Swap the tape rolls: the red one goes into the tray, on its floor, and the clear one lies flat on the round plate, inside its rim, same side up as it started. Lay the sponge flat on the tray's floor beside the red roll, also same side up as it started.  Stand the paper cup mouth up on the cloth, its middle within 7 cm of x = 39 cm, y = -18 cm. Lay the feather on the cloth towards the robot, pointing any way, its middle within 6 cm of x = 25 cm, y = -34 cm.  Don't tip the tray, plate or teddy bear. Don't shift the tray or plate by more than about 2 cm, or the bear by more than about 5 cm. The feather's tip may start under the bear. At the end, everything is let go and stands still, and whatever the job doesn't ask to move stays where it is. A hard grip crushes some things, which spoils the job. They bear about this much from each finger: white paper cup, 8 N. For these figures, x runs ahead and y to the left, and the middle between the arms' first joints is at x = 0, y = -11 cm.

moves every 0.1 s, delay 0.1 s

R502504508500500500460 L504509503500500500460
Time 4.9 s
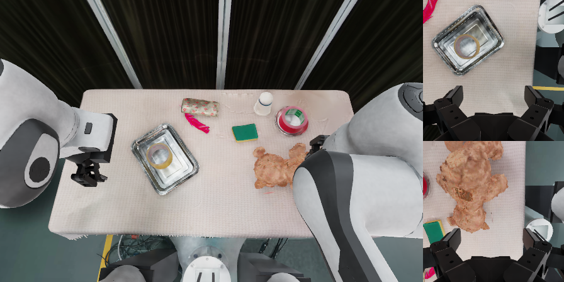C568 R563639282500600497497497400085e558552166 L437636290503600500500500400085e433550172

R504507516500500500460 L507518507500500500460
R508515532500500500463 L514536513500500501464
R512523546499500500473 L521553519500500501473
R517531562498500500482 L529571524499499501482
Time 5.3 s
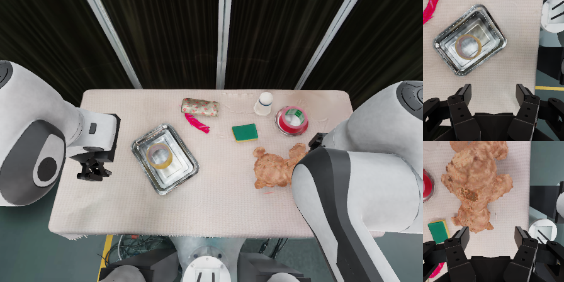C568 R563640288500600500497500400054e558549173 L439641293502600502499502400053e434549177

R522537573497500500491 L535582527498499501492
R524542581497499500500 L536587528
R526544585497499499500 L536589529
R526545586497499499500 L529581524
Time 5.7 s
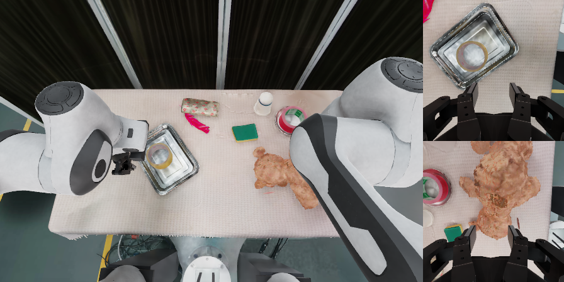C568 R568649307499600501496501400045e560544194 L447663300500600502499502400045e435545195

R525545587497499499500 L523573519
R525545587497498499500 L515555514
R525544588497498499500 L510540511
R525544589 L507523508
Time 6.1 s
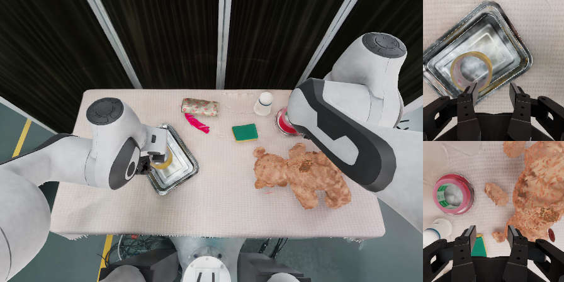C568 R573658327500600501496501400045e561545219 L452680303500600500499500400045e437544213

R524545589 L506512506
R523546587499499500500 L505505505
R522547584 L505503504
R517548570 L504503503
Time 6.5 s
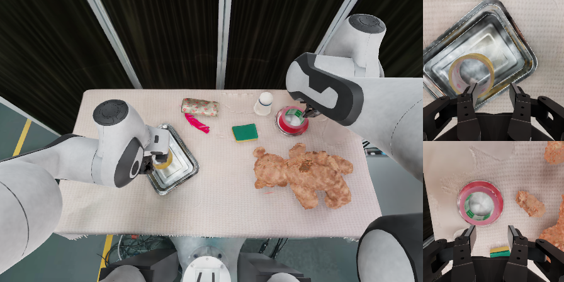C568 R579669350501600500496500400045e564554243 L452684305501600500499500400045e438544218

R514548557 L504504502
R508541537 L503504501
R505534524 L502503501
R502521515
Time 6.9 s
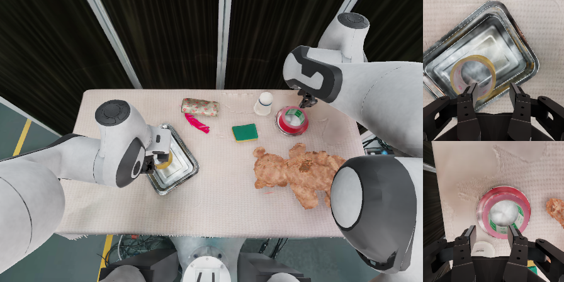C568 R582682364501600499496499400045e566565258 L453684305501600500500500400045e438544219

R501512510
R501505508
R501504506
R501504505
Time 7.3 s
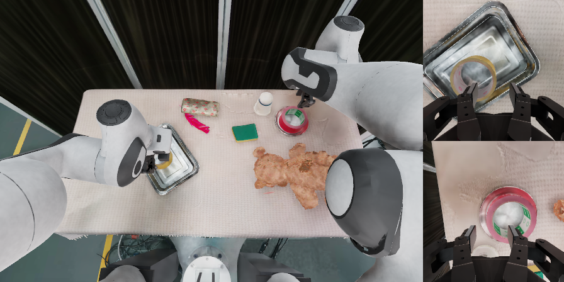C568 R583684366501600499496499400045e566568261 L453685306501600500500500400045e438544220

R500505504
R501505504
R501505503
R501503502
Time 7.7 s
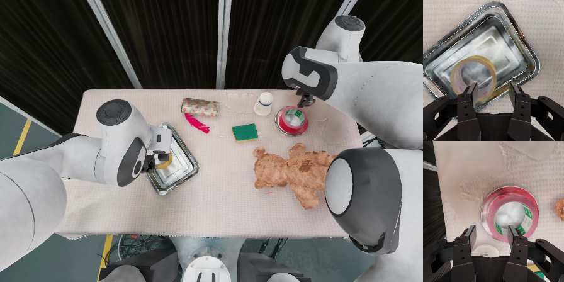C568 R583685366500600499497499400045e566568261 L453685306501600500500500400045e438544220

R500502501
hold
hold
hold
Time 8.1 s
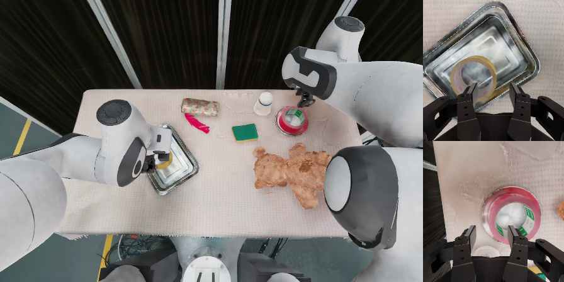C568 R583685367500600499497499400045e566569262 L453685306501600500500500400045e438545220

hold
R500506499 L499506499
R500513499 L498513499
R500523500 L498524499
R500529499 L498531498
R500529499 L497532498
R500526499 L497530498
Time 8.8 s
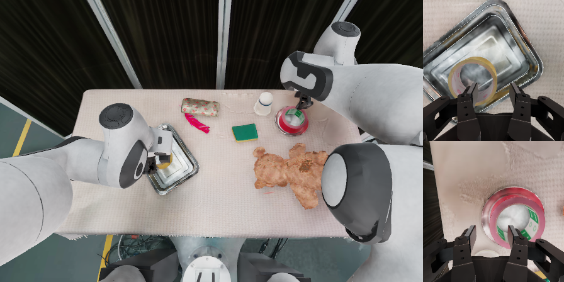C568 R583692367500600499497499400045e567572264 L454690305501600500500500400045e438546225

R500521499 L497526499
R500516500 L497521500
R500513500 L496518500
R499511500 L496515501
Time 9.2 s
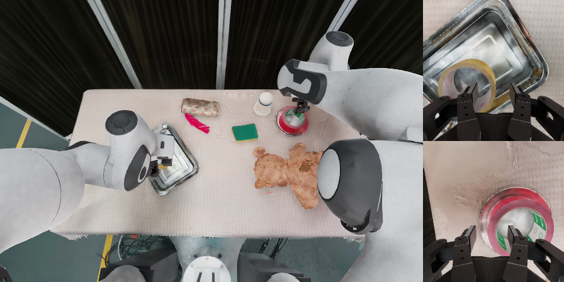C568 R583697367500600499497499400045e567574266 L454696305501600500500500400045e439547230

R499508500 L496512501
R499508500 L496511501
R499508501 L496512502
R499508501 L496512502
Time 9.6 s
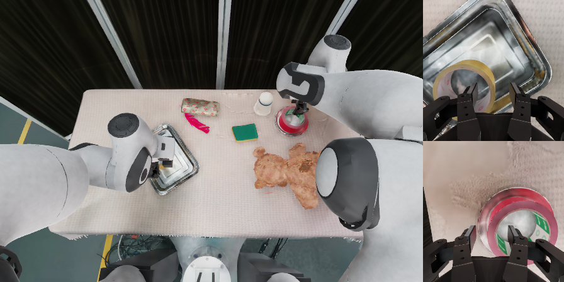C568 R583700366500600499497499400045e567575267 L454699305501600500500500400045e439548233

R499507501 L496510502
R499504501 L496508502
R499502501 L497505502
L497504503
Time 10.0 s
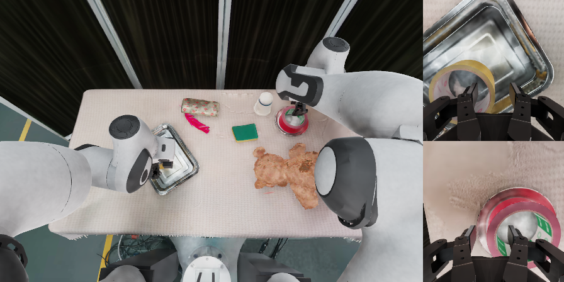C568 R583701366500600499497499400045e567576268 L454700305501600500500500400045e439549235

L497503502
L498502502
L499501501
hold
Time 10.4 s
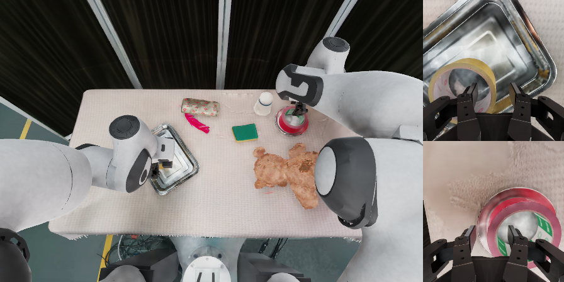C568 R583701367500600499497499400045e567576268 L453701305501600500500500400045e439549236

hold
hold
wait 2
R501500500501500500460 L500500500500500501460
R500500500501500500460 L500500500500500501460
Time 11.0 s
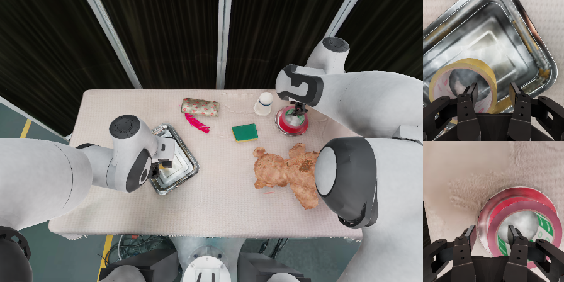C568 R583702367500600499497499400042e567576268 L453701305501600500500500400041e439549236

R500500500500500500460 L500500500500500501460
R499500499500500500468 L500500500500500500468
R500500498500500500478 L500500500500500500478
R500500498500500500486 L500500500500500500487
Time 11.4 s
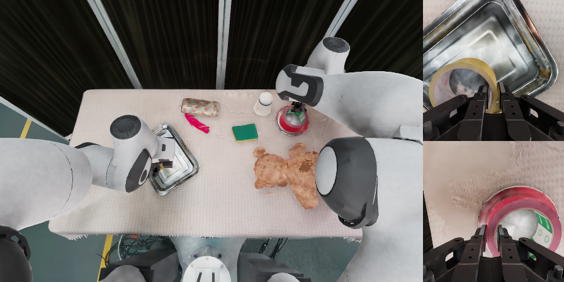C568 R583702367500600500497500400014e567576268 L453701305500600500500500400009e439549236

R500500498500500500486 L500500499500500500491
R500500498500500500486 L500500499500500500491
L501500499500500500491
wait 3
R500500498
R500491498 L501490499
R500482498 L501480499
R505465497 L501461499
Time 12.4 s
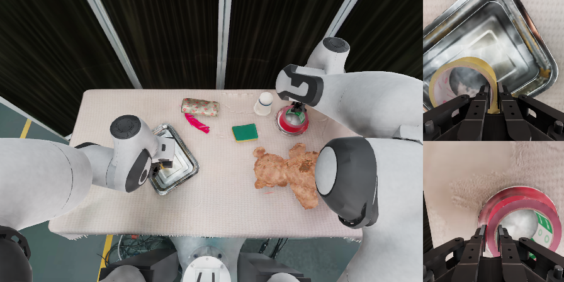C568 R583702367500600500497500400014e567576267 L453701305500600500500500400009e439549235

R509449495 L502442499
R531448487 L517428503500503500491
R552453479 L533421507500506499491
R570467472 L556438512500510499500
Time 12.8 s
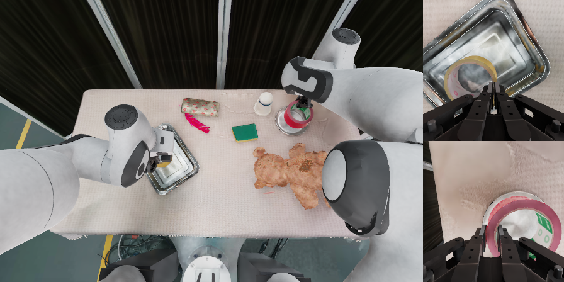C568 R587692368500600502497502400014e569573264 L454689308499600501500501400002e439546227

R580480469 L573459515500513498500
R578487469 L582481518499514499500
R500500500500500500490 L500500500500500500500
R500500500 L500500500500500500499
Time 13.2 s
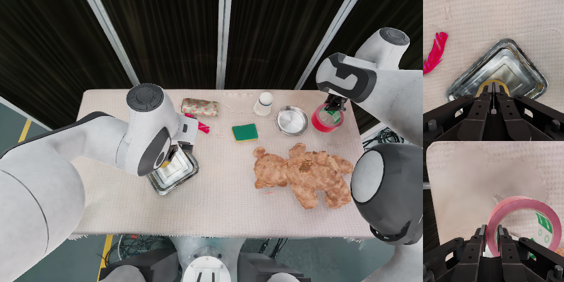C568 R611687361500600502496502400014e576569260 L473675313501600505488505401001e440544219

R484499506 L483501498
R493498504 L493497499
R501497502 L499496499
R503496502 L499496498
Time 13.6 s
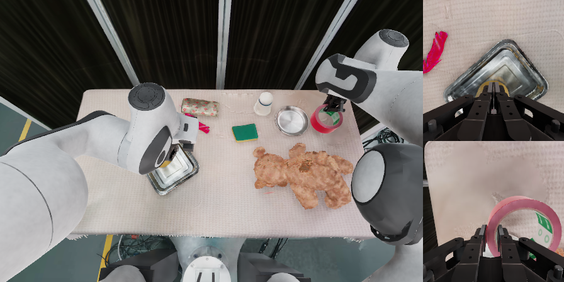C568 R609688361499600502498502400014e576569260 L472676313500600504491504401001e440545221

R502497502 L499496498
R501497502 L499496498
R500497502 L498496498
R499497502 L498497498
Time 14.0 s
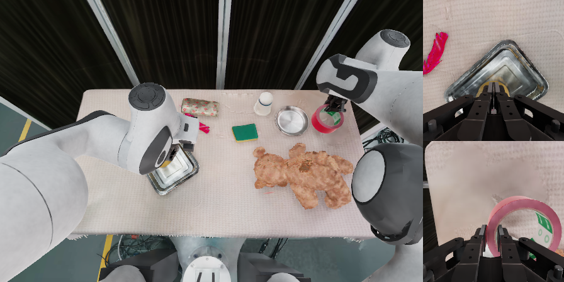C568 R609688361500600502498502400014e576569260 L472676313500600505490505401001e440545220

R499497502 L497498498
R499497502 L497499498
R499498501 L497500498
hold
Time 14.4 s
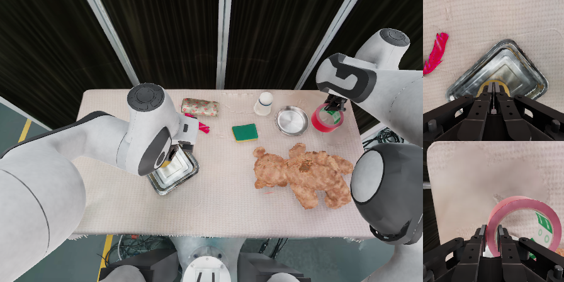C568 R609687362500600502497502400014e575569260 L471675313500600506489506401001e440544219

hold
R500500498
R500500498
R500500498
hold
L492503498499500500540
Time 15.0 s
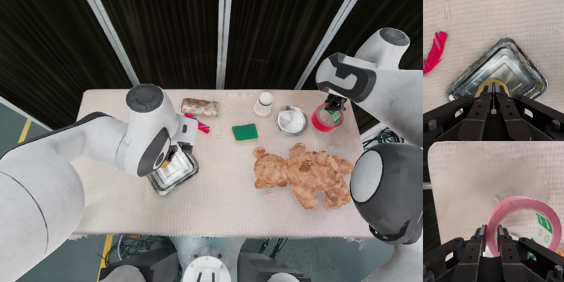C568 R609687362500600502497502400014e575569260 L471675313500600505489505401001e440544219

L484505496499500500540
L470509492498500500540
L463510490498499500531
L461510489498499499522
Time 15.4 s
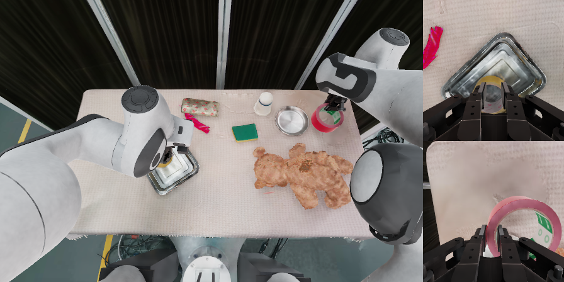C568 R609688361500600502497502400014e575569260 L466676311500600504488504401027e440544219

L473506492499499499514
L479505492499500499505
L485505494
L486506494
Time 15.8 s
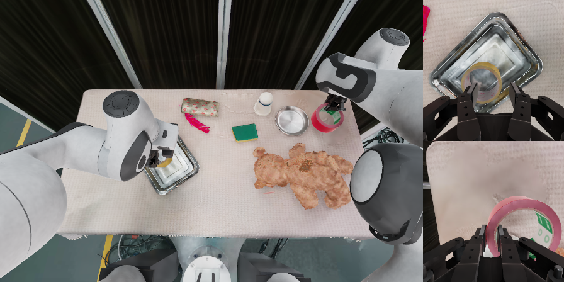C568 R609687361500600502497502400014e575569260 L457679309499600502488502401045e438544218

L486506495
L487506496
L488505496
L491505498
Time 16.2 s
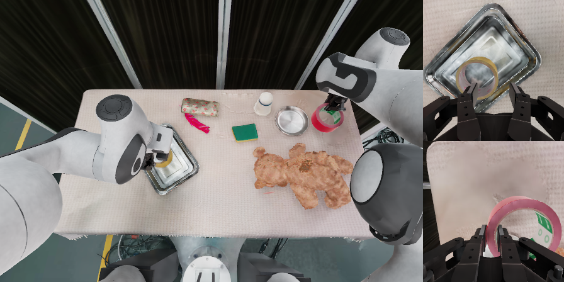C568 R609687361500600502497502400014e575569260 L453681307499600502488502401045e438544218

L494507498499499499500
L496508499
L497508500
L498507501
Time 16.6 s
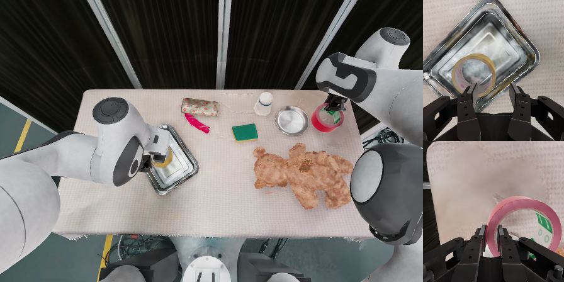C568 R609687361500600502497502400014e575569260 L452682306499600502489502401045e437544218

L498506502
L499506503
L499505503
L499505502
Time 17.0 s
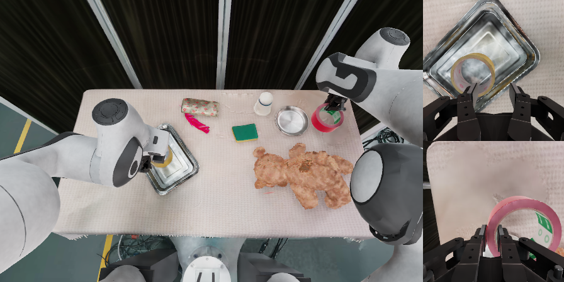C568 R609687361500600502497502400014e575569260 L451683306499600502489502401045e437544218

L501504502
L502502502
L503500502
L503498502
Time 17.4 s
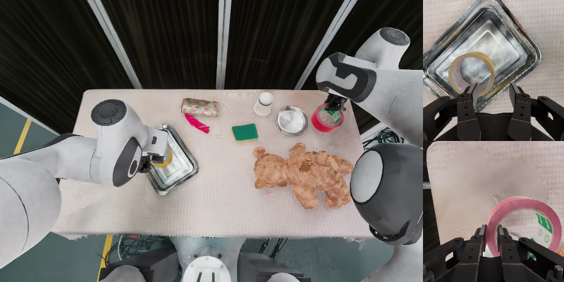C568 R609687361500600502497502400014e575569260 L450684306500600501489501401045e437544220

L503498502
L502499501
hold
hold
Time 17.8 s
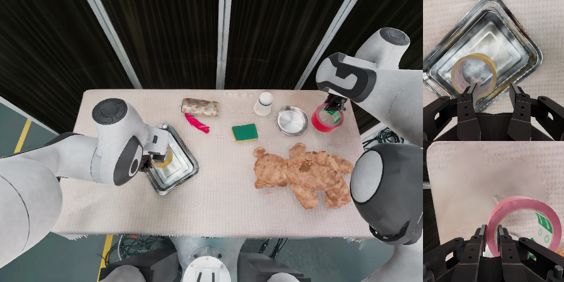C568 R609687361500600502497502400014e575569260 L451684307500600502489502401045e437544220

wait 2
L500507499
L501513499
L501523499
L501529500
L501529500
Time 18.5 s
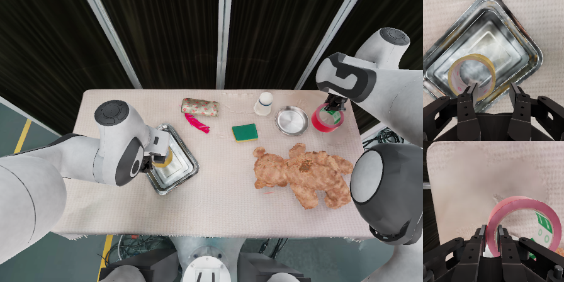C568 R609687361500600502497502400014e575569260 L451688307500600501489501401045e438545224

L501527500
L500523500
L500518501
L500514502
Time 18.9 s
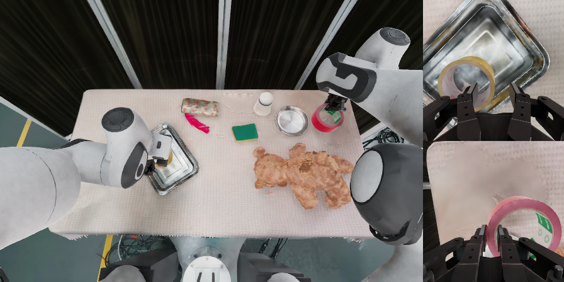C568 R609687361500600502497502400014e575569260 L452696306501600500489500401045e438547231

L500512502
L500508503
L500508503
L500508503
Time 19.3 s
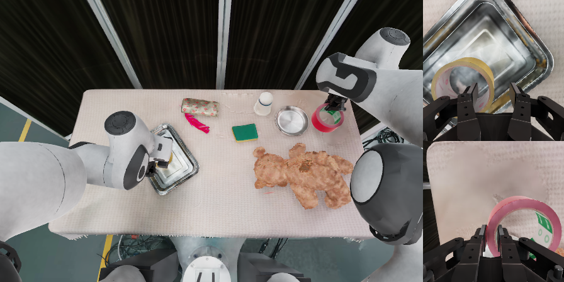C568 R609687361500600502497502400014e575569260 L452699306501600500489500401045e439548234

L500508503
L500506503
L500504503
L500502503
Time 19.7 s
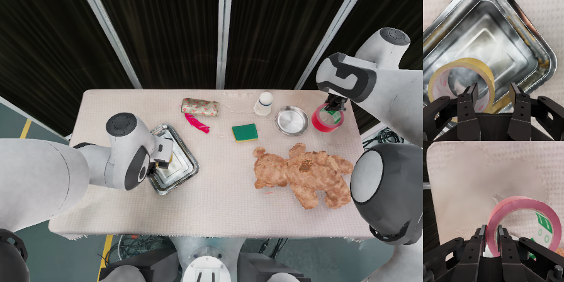C568 R609687361500600502497502400014e575569260 L452700306501600500489500401045e439549236

L500501502
hold
hold
hold
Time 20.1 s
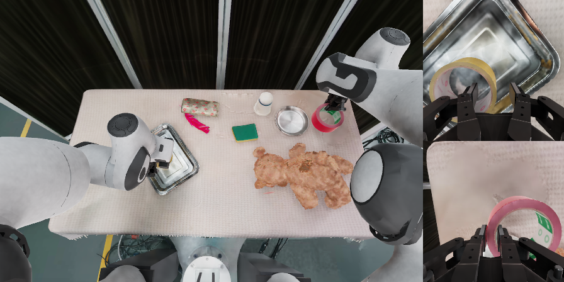C568 R609687361500600502497502400014e575569260 L452701307500600501489501401045e439549236

hold
hold
L500500499499499500460
L500500499499499500460
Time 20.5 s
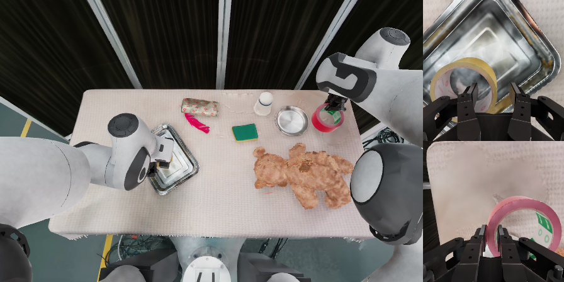C568 R609687361500600502497502400014e575569260 L452701307500600501489501401041e439549236

L500500499499500500460
L500499499499500500468
L500499499499500500478
L500499499499500500487
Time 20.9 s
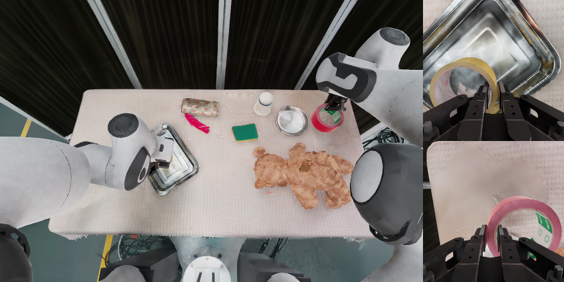C568 R609687361500600502497502400014e575569260 L452701307500600501490501401010e439549237

L500499499499500500490
L500499499499500500490
L500499499499500500490
hold
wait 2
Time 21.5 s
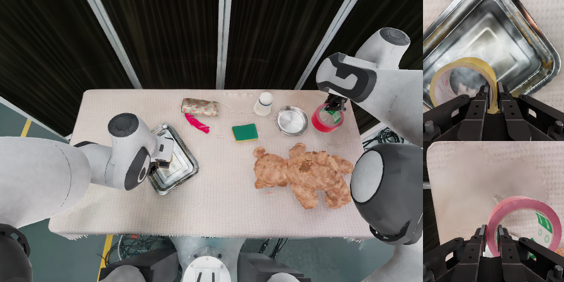C568 R609687361500600502497502400014e575569260 L452701307500600501490501401010e439549237

hold
R508499497 L500490499
R516497494 L500480499
R531495489 L501461500
